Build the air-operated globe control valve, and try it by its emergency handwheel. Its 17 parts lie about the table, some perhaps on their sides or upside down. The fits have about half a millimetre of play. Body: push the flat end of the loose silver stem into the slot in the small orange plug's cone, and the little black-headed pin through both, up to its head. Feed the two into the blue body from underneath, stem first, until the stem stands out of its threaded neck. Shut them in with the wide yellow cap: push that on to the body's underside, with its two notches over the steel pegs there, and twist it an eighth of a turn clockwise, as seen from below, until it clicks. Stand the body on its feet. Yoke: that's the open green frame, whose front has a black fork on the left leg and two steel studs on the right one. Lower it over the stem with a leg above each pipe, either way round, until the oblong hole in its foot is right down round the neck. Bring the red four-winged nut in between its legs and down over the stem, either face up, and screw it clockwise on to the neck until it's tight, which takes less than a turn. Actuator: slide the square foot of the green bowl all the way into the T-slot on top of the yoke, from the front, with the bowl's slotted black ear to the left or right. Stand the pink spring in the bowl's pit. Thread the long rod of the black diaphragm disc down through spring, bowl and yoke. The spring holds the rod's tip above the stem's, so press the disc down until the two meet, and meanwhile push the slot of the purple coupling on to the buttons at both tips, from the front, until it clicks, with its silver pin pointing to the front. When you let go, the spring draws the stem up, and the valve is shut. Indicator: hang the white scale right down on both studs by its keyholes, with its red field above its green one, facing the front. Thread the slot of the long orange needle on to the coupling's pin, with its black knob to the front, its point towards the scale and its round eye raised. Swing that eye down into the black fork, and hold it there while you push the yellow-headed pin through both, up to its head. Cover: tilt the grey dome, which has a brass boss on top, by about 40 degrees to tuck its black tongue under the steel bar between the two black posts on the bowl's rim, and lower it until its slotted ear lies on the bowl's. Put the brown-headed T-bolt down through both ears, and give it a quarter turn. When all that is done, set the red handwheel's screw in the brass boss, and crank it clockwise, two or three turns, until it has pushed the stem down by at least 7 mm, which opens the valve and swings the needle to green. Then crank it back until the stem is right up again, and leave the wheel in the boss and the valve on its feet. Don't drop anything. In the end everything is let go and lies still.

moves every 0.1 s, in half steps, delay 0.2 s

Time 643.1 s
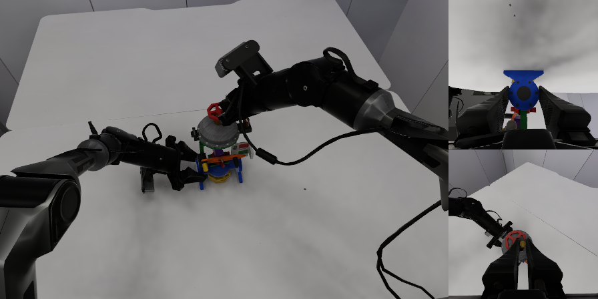C553 R501609363446568550567499574009 L486661358576563517478500598052

R494500483
R492502481
R492500483
R488500483
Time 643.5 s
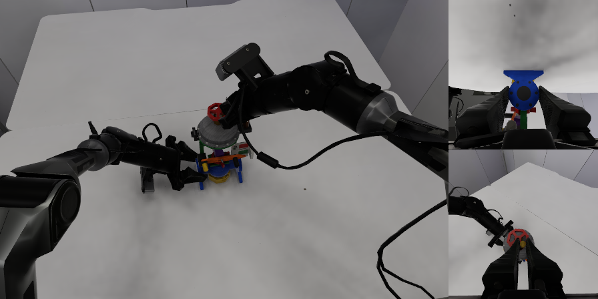C553 R501609361446568550567499574009 L486661358576563517478500598052

R484502482
R486500484
R487500487
R491500489
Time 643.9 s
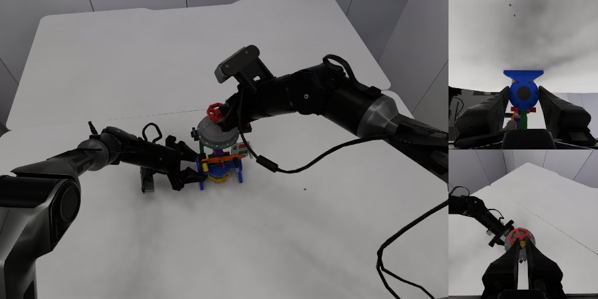C553 R500610360446568550567499574009 L486661358576563517478500598052

R491500491
R491500491
R493500493
R494500495
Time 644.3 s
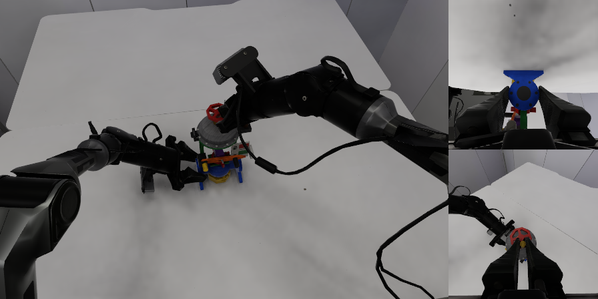C553 R500610359446568550567498574009 L486661358576563517478500598052

R496500498
hold
hold
hold
